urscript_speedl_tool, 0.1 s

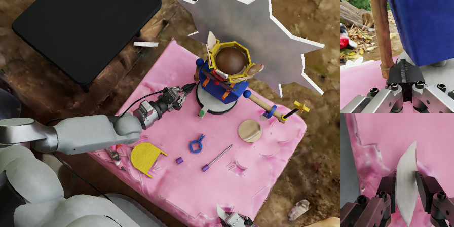R 180 1230 -26, -33 87 37, 74 0 67, 27. L 86 1203 429, 76 25 60, 62 -1 -79, 0. Camera 1275, 0 97 26, 100 0 0

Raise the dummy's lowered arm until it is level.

speedl(in_tool([0.000, 0.000, 0.000, 0.00, 0.00, 0.00]), a=5) # right
rq_move(255) # right
speedl(in_tool([-0.004, -0.013, 0.115, 0.00, 0.00, 0.00]), a=5) # left
rq_move(255) # left
